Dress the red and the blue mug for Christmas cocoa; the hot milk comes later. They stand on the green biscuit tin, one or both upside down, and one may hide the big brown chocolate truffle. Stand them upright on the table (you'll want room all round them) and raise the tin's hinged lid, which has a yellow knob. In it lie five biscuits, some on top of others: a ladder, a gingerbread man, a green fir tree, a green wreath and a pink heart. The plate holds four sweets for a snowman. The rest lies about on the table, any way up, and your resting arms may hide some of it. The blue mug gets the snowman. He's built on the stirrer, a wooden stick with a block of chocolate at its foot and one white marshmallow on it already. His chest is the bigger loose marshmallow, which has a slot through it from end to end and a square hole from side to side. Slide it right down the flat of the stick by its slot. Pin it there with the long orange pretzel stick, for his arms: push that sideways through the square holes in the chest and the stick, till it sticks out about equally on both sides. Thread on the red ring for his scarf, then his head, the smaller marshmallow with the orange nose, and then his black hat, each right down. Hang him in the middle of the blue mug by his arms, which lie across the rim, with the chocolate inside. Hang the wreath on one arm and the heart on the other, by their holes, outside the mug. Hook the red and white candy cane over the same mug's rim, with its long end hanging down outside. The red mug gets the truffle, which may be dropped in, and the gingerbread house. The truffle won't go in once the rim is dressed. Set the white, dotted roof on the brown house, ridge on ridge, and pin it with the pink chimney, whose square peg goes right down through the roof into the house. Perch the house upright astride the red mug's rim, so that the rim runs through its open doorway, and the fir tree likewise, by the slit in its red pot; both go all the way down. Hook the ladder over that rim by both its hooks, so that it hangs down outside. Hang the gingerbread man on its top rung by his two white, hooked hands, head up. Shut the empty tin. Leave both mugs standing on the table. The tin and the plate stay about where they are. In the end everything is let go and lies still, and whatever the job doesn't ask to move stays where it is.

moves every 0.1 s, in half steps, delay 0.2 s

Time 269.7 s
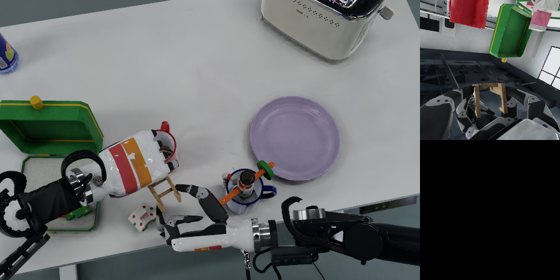C568 R480695299434506575428521434040e594668271 L473687308509597522586481548041e396645236

hold
hold
hold
L499484496500500500507
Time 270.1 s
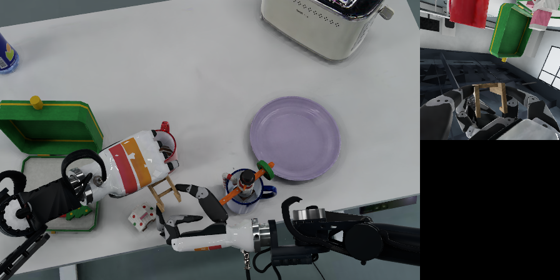C568 R480695299434506575428521434040e594668271 L473688308509597522586481548047e396645236

L497470493500500500507
L486448489500494498506
L474438485498490498505
L477458491498492500500
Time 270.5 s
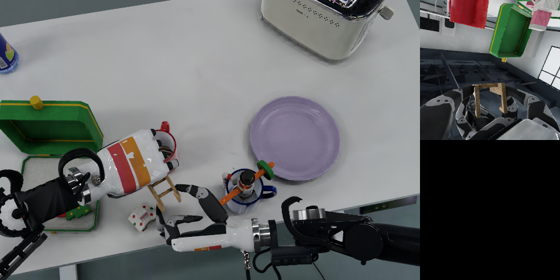C568 R480695299434506575428521434040e594668271 L473684307510597521585481549050e395643236

L466490497496484499500
L454508495491474496500
L442520495489468494496
L440528494489466494500
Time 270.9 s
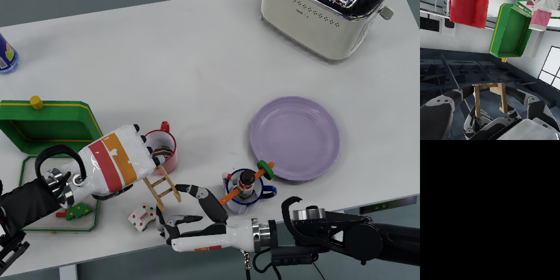C568 R480695299434506574428521434040e594668271 L467677305510598520580481557051e392640231

L438538494487464493500
L436542492485464493500
Re502510492 L458528494491478496500
R506478501515490499490e510492500 L460528494493480497500
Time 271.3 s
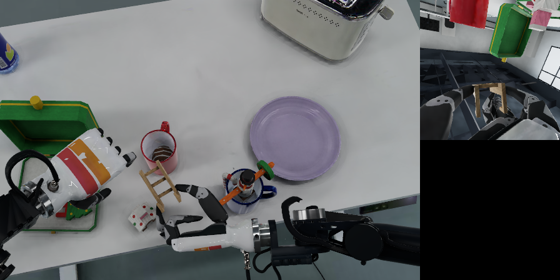C568 R480695299434506574428521434040e594667271 L456683305511598514563482576051e389640224

R512456500527482497490 L454532495491474494500
R515450507534482494490 L442544493487468493500e493518472
R511454504536484495490 L444548493487468493500e495520475
R507464503535484497490 L443560489485468493495
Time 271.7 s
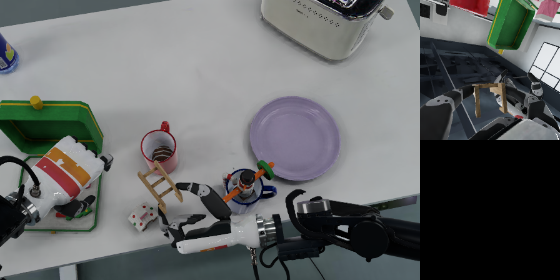C568 R481690299427498569434531431040e596665272 L447688304512599511548485586051e388641219

R506470501535486499490 L443556491487468493495
R505484505523492498490 L461538492491478496500
R505486505523492496490 L473530495492484498500
R504486503533490496490 L474528497494484497500
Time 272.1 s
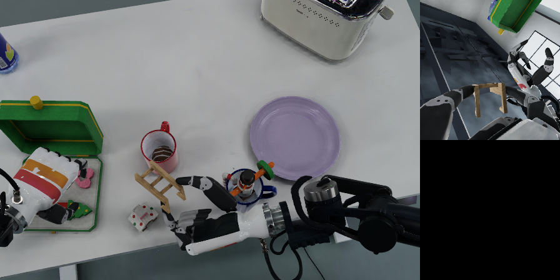C568 R482684299420484559442548434040e597659274 L437698303515599505528490596049e387644215

R504484503537488497490e502496500 L474530497494484497500
R503484505537488497490e500496500 L474530495493486497500
R501486506535490497490 L478528496494488497500
R501486504537488497490 L478528498494486497500
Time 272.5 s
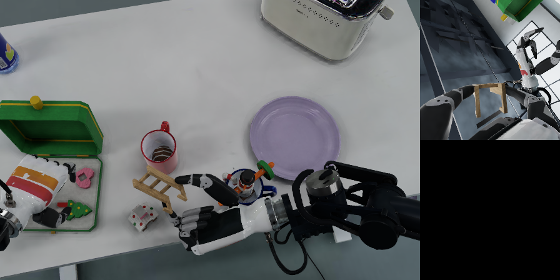C568 R482681298415474547449564442040e597657275 L432703303516599503517494598049e387645213

R501488504537488497490 L480528496494488497500
R501490506537490497490 L482526497496490497500
R501494504523494498490 L488516498496494499500
R501494504521494498490 L490514498496494499500
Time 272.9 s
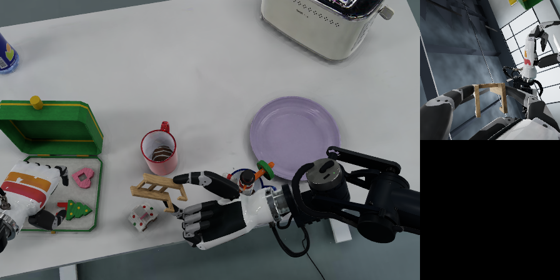C568 R482678298412465531454578457040e596654276 L428708303518598502509497600049e387647213

R502494502527490495490 L490514500498494500500
R501494504523492496490 L492514498498494498500
R501494504521494498490 L493512497
R501496504525492499490 L492510498498496500500
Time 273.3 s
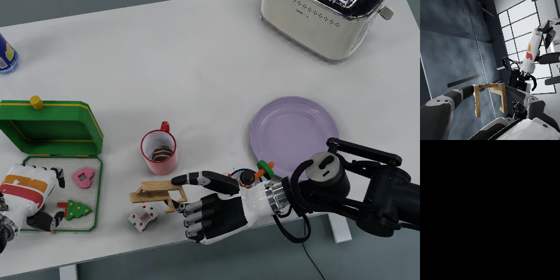C568 R482677298409462519458585468040e595652278 L426711302519598501505498600049e388648213

R501496504525492499490 L492510498498496500500
R501496504529490498490 L494510499498496500500
R500494502533486496490 L494510499498496500500
R499492504535486497490e489466512 L496506499
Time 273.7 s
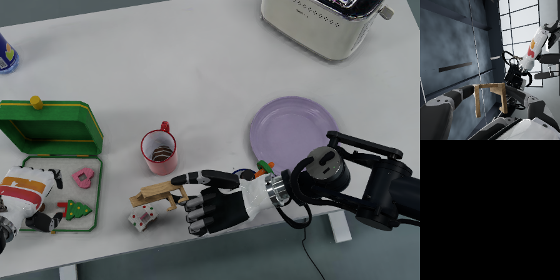C568 R482677298408461507461590481040e594649279 L424712302519598501503499600049e388648213

R498492502537486497490e487464512 L496504497498496500500
R499496504523492498490 L498504498
R501498506506500499490
hold
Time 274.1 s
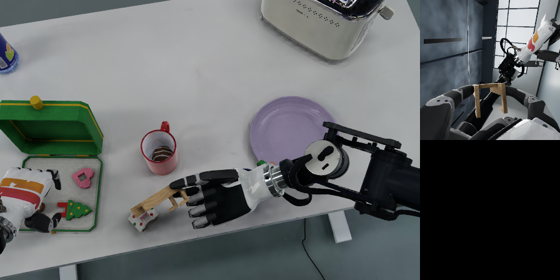C568 R482675298408463488463593499040e593645281 L423713302519598500500499600049e388649213

hold
hold
hold
hold
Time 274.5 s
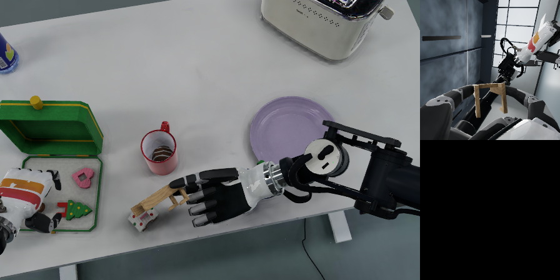C568 R482675298408464488464593500040e592644281 L423714302519598500500500600049e388649213

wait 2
R500498500516492499490
R500496500531486498490
R498494502535484497490
R496496499535484499490
R498496500535482499490e482464511
R498498500535482497490e480458510
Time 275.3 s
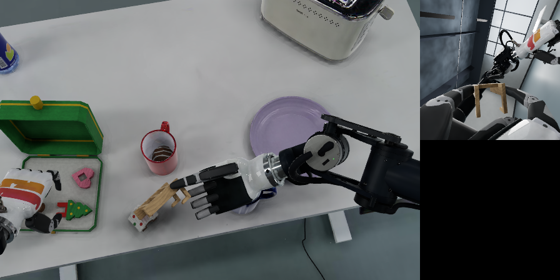C568 R482675299409470473464592517040e591641282 L423714302519598500500500600049e388649213

R498498502537482497490
R498498502535482499490
R498500502533482498490
R497500504535482499490e480468506
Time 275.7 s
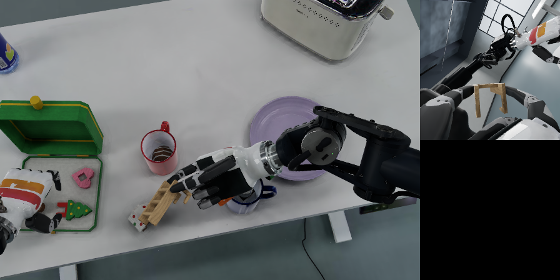C568 R482674299413480455462586535040e588635284 L423714302519598500500500600049e388649213

R497500504535482501490e478466506
R497502504535482499490
R497504504535482499490
R497504506535480501490
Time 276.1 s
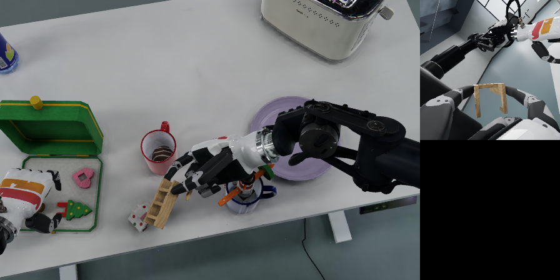C568 R482675299420494441457575550040e585631285 L423714302519598500500500600049e388649213

R495506507535480501490
R494508509535482501490
R492510509535484501490
R492514511535484501490
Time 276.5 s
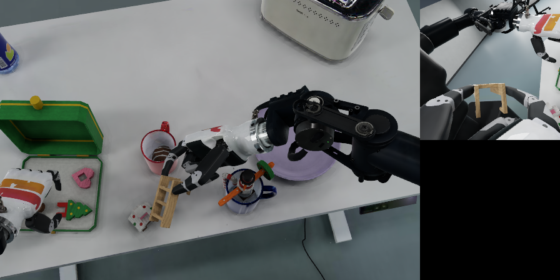C568 R482676301429511431449561561040e582629285 L423714302519598500500500600049e388649213

R487518512535484501490
R487520514536486501490
R483522515536488501490
R480524519536490501490
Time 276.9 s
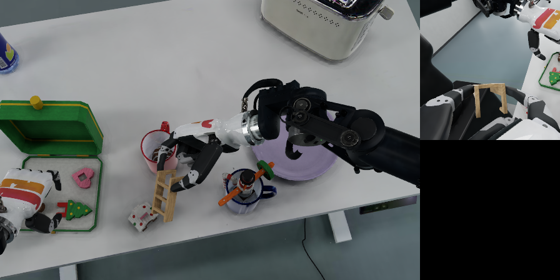C568 R480679304436529428442543569040e579629286 L423714302519598500500500600049e388649213

R478530520537492499490
R475532522537494497490
R473536521537496497490
R471536523537498497490
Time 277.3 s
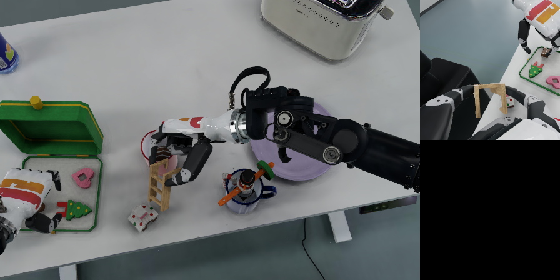C568 R476684308441548435437523574040e575629287 L423714302519598500500500600049e388649213

R469540521538500495490
R466542520538500493490
R466544520536502491490
R465544524536504491490
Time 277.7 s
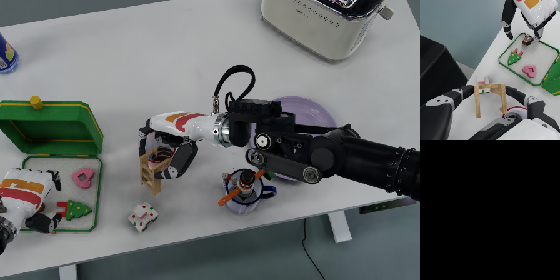C568 R470691314442566452437503578040e569631288 L423714302519598500500500600049e388649213

R467542522534504490490e459526500
R480526510518502493490e482528500 Le500500500
R492510498
hold
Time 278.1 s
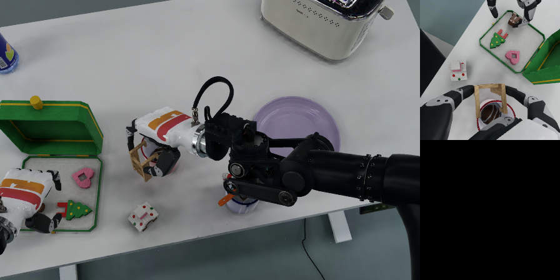C568 R464699319446579471439487578040e562634288 L423714302519598500500500600049e388649213

hold
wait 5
Re512528500
Re523556498
Re526570493
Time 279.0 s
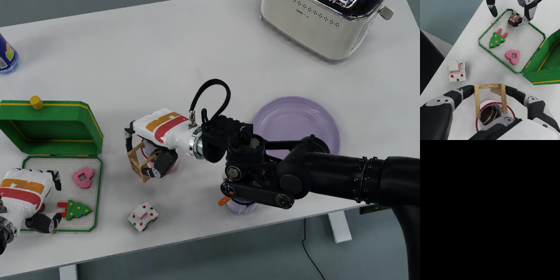C568 R464699319447580472439487578040e562637288 L423714302519598500500500600049e388649213

R504502503e520562492
R506506503
R509510504
R507506505
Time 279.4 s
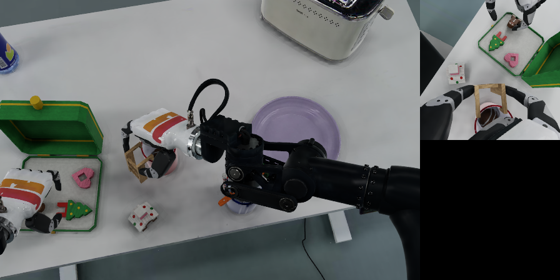C568 R463699318445579471439486578040e565645288 L423714302519598500500500600049e388649213

R505502505
R503502505
hold
hold
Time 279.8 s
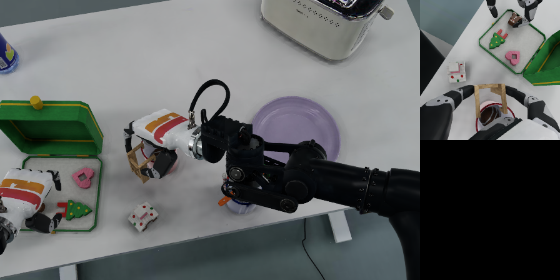C568 R464699319446579471439487578040e566647287 L423714302519598500500500600049e388649213

hold
hold
hold
R493512507509502498490 L498500500
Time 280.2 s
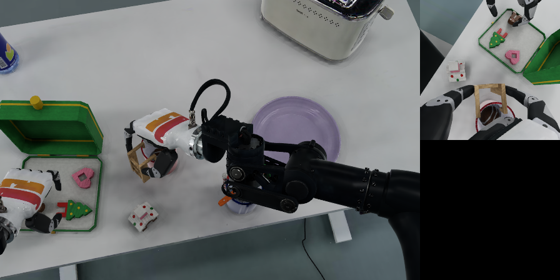C568 R464700319446579471439487578040e566648287 L423714302519598500500500600049e388649213

R487522514517504497490 L498500500500502498500
R489520506513502498490
R497520504507502497490 L496498501
R500520508
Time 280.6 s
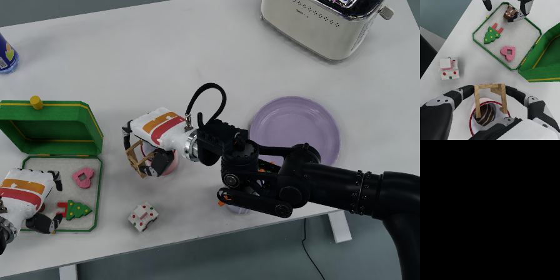C568 R462702321447582478440482578040e564649287 L424714302520598500501500600049e388649213

R503522507502502498490
R501518506504500499490
R502514502
R499512504
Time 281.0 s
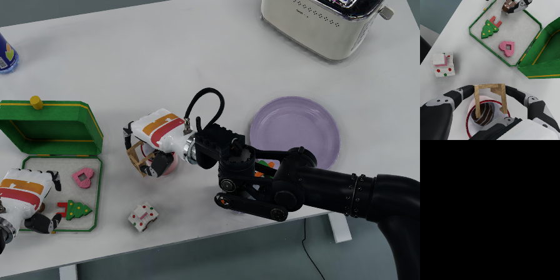C568 R462705322447583481441481578040e562651286 L423714302520598500501500600049e388649213

R499512504502500500490
R501512504
R502512502502500498490
R502508502
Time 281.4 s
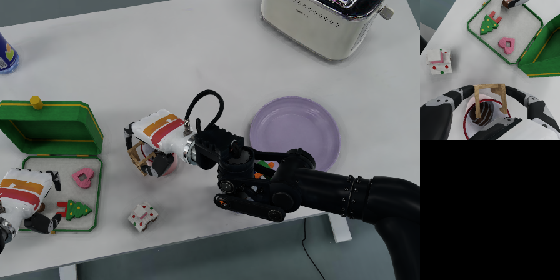C568 R462708323448583482441480578040e562652286 L423714302520598500501500600048e388648213

R500502498
R500500500
hold
hold
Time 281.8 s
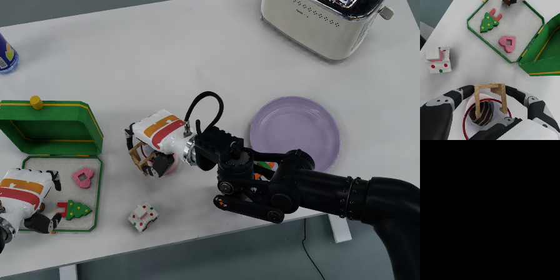C568 R462709323448584483441479578040e561653286 L423714302520598500501500600048e388648213

hold
R500504500498498502490
R498506500493498503490
R505506505493498503490
R510500510
R511500508
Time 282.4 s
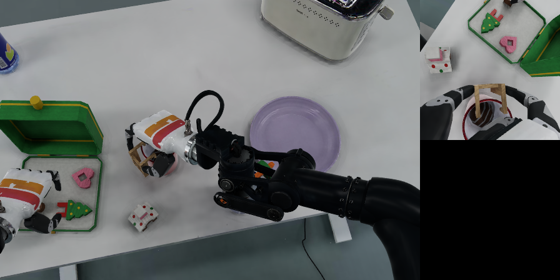C568 R462710323448583481440480578040e561653286 L423714302520598500501500600048e388648213

R505500505
R500506500
R500512500
R500510500
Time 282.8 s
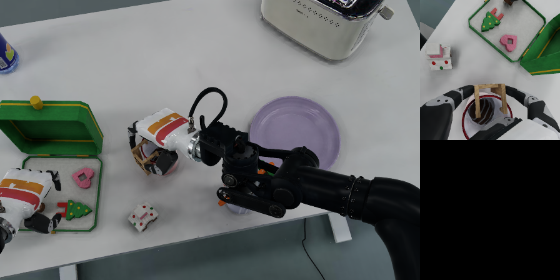C568 R464710324447583480440481578040e562653286 L423714302520598500501500600048e388648213

R500512500
R500514500
R500512498
R500508498
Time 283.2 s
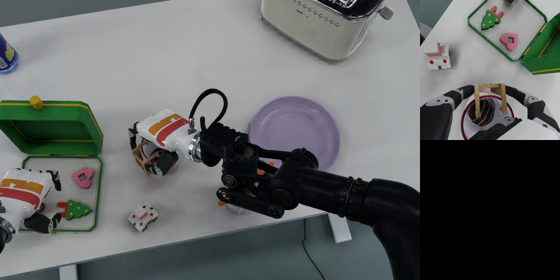C568 R463712325447582480440481578040e562654285 L423714302520598500501500600048e388648213

R500508500
R500506500
hold
R500504498500500498521
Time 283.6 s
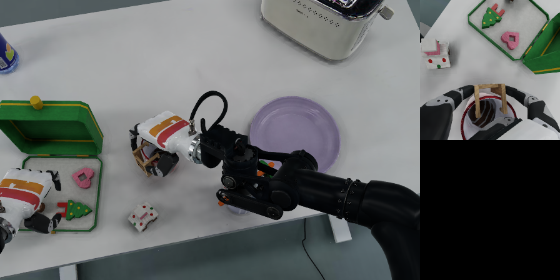C568 R464713325447582480440481578039e561655285 L423714302520598500501500600048e388648213

R500504498500500498521
R500504498500500500518
R500500498500500500506
hold
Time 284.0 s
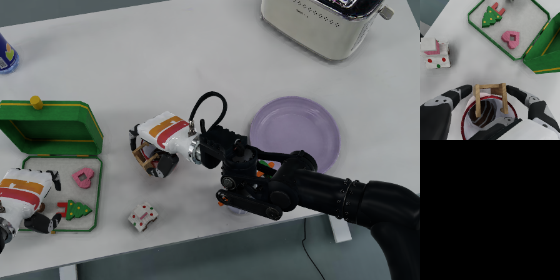C568 R464714324447583480440481578047e561655285 L423714302520598500501500600048e388648213

hold
hold
hold
hold
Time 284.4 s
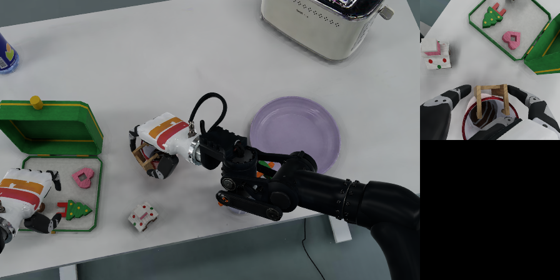C568 R464714324447583480440481578048e561655285 L423714302520598500501500600048e388648213

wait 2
R504484503500500500508
R507470503500500500508
R515442499498502502505
R522424490
R517448465489502502500
R510484441483504503500
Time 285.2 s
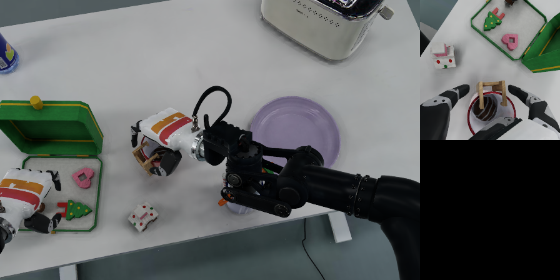C568 R466707324448583479441482578053e565652286 L423714302520598500501500600048e388648213

R504504446485502503500
R506520450485502503496
R506536448483504503500
R504538448485502501500
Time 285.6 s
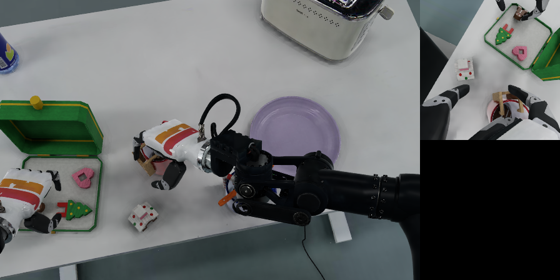C568 R468703314446579473442488581053e570650286 L423714302520598500501500600048e388648213

R504546460488502500500
R500548467490502500500
R498548469492500500500
R497538475e493510497
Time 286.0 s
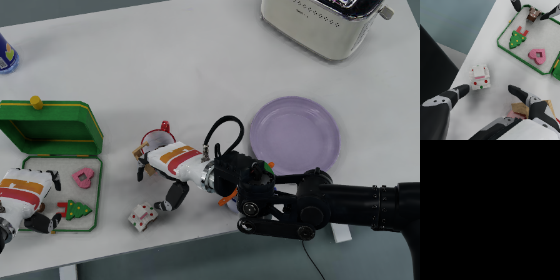C568 R469710306444576467444495583053e572654285 L423714302520598500501500600048e388648213

R495532485496500501500e490506500
R494524491
R493518495
R493518493
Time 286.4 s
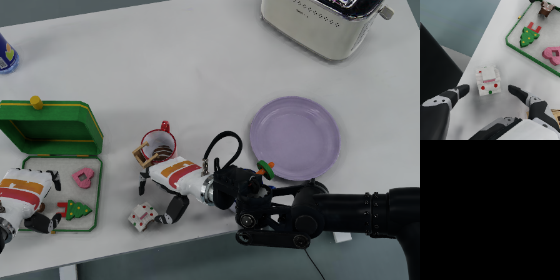C568 R468717302444575465444497583053e570657284 L423714302520598500501500600048e388648213

R493518493
R495518493
R495516493
R495514495
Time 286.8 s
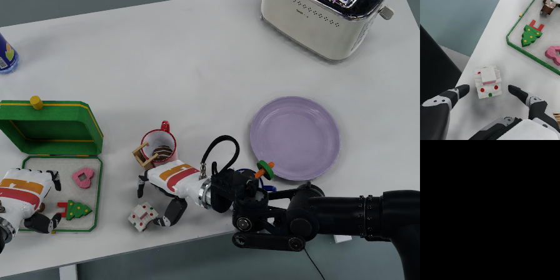C568 R467720301444575465444497583053e569659284 L423714302520598500501500600048e388648213

R495508495
R498504498
hold
hold
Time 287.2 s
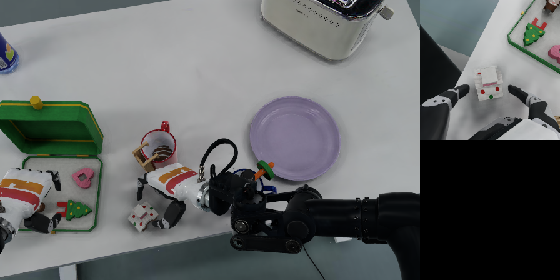C568 R467722301444575465444498583053e568660283 L423714302520598500501500600048e388648213

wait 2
R495516495
R491524492
R492526490
R493520495
R495518495
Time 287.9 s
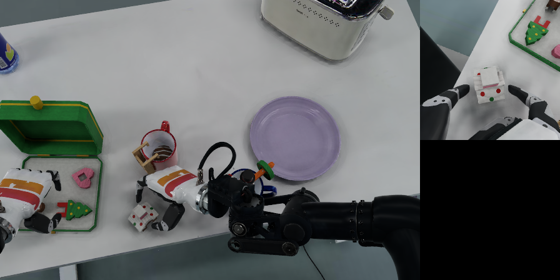C568 R466725300444575465444497583052e567662283 L423714302520598500501500600048e388648213

R494512497
R494512497498500500489
R494512497500500500489
R495514493500500500495
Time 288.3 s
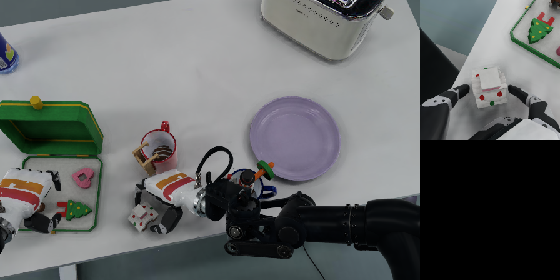C568 R465728300444575465444498583050e565664282 L423714302520598500501500600048e388648213

R495510495
R496506497500500500493
R498502498500500500493
R500500498500500500465
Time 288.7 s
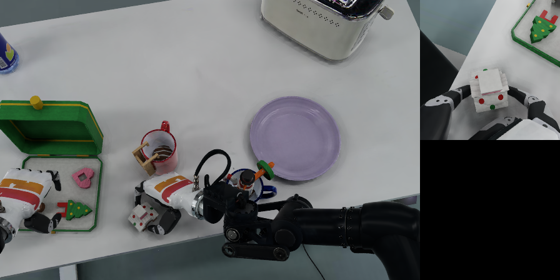C568 R464731299444575465444498583040e564665281 L423714302520598500501500600048e388648213

R500500498500500500469
R500500500500500500475
R500500500500500500475
R500500500500500500475
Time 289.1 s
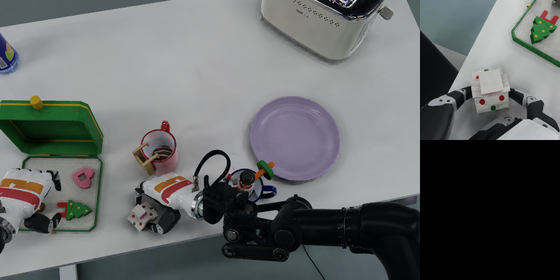C568 R464731299444575465444498583030e564665281 L423714302520598500501500600048e388648213

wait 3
R500476500
R500452500
R499424506
R500412508
R508404522500508500490
R516404534502516500490
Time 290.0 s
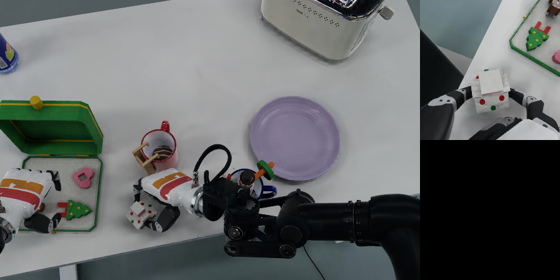C568 R464721298444575464445498583030e566660283 L423714302520598500501500600048e388648213

R526414556502524502490
R531422571502530502490e518434514
R532450576502530500490e510438510
R529470573504526499490
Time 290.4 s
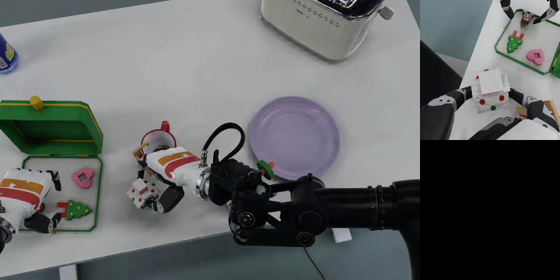C568 R468704306440574471456499590030e570651286 L423714302520598500501500600048e388648213

R529486569502524500490
R528494567502524500490
R525498560502522500490e493470505
R519502549500518502490e489466504
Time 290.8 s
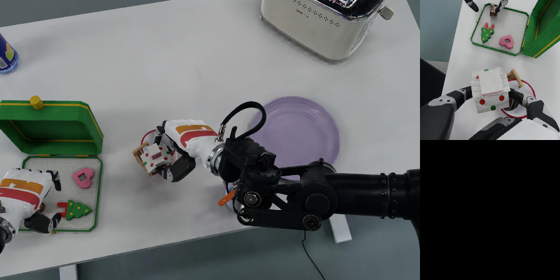C568 R474699320436575484474498596030e572644287 L423714302520598500501500600048e388648213

R514496543504512501490
R509498528502508500490
R503506515
R502514511e487486502
